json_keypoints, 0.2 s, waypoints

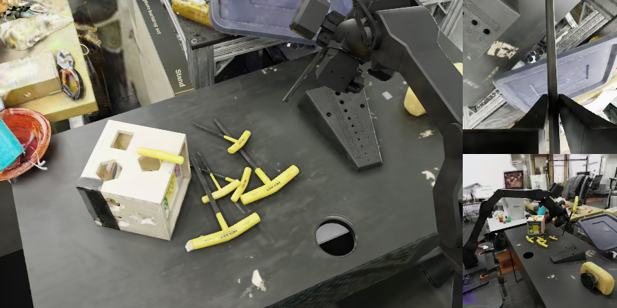R 579 -157 225, 69 -18 -70, 59 70 41, 7. Camera 95 264 783, 51 -24 -83, -42 -91 0
{"arm": {"points": [495.4, -135.3, 308.2, 570.6, -167.0, 219.2, 586.9, -147.8, 230.3]}}

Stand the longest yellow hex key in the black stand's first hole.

{"arm": {"points": [492.6, -139.5, 309.9, 572.8, -176.1, 227.8, 583.5, -160.3, 233.7]}}
